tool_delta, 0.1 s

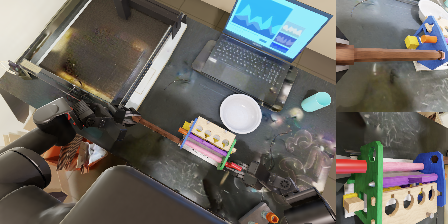R 253 842 16, -60 73 34, 48 -1 88, 18. L -133 806 207, 65 75 14, -42 50 -76, 31. Camera 899, 0 96 28, 100 0 0

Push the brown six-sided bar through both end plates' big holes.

R500500500500500500482 L509499504500500500469
